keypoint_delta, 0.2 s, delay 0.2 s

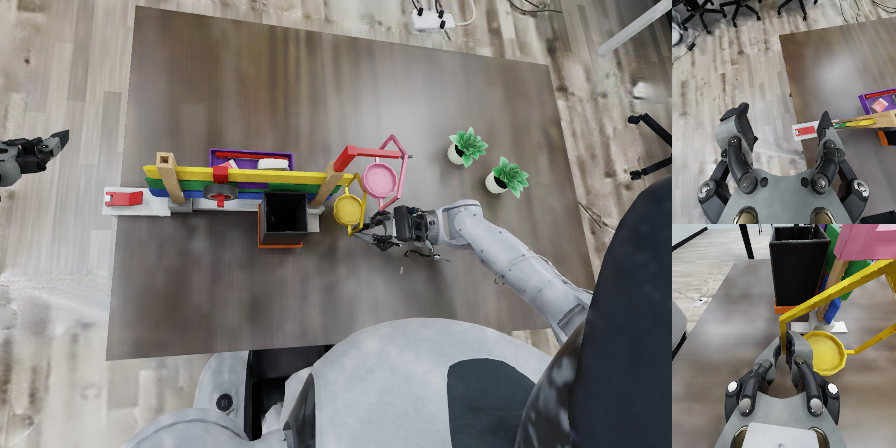R 257 797 200, -96 27 -6, -6 1 100, 6. L -299 606 276, 11 56 82, 99 0 -13, 86. Camera 875, 25 94 25, 97 -26 0

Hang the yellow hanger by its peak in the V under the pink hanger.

R500498519500499505501499494 L500500500496500501505500499
